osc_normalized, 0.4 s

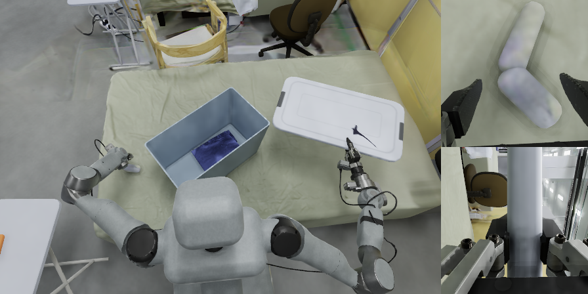R 431 -659 388, 100 -2 0, 0 0 100, 22. L 572 506 85, 31 20 -93, 57 -82 2, 75. Camera -127 -26 1530, 46 -3 -89, -9 -100 -2

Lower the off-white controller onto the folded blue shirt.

[0.000, 0.000, 0.000, 0.000, 0.000, 0.000, 1.00, 0.096, 0.069, -0.295, -0.009, 0.004, 0.013, -0.48]
